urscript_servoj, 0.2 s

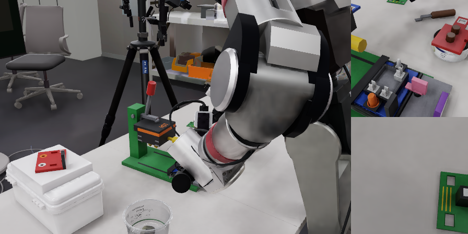R joints -3 -26 5 -83 107 -21 31, 340 -263 54, 71 30 -64, 37 -93 -2, 56. L joints 27 45 -25 -110 138 27 -131, 112 139 159, 49 -77 -42, -84 -54 0, 60. Camera -308 795 590, 56 -73 -39, -79 -61 0
servoj([-0.0440, -0.4501, 0.0834, -1.4456, 1.8711, -0.3669, 0.5336]) # right
rq_move(89) # right
servoj([0.4743, 0.7796, -0.4424, -1.9241, 2.4170, 0.4742, -2.2933]) # left
rq_move(77) # left

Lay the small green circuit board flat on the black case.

servoj([0.0067, -0.4305, 0.0006, -1.4566, 1.9309, -0.3261, 0.6145]) # right
rq_move(92) # right
rq_move(75) # left
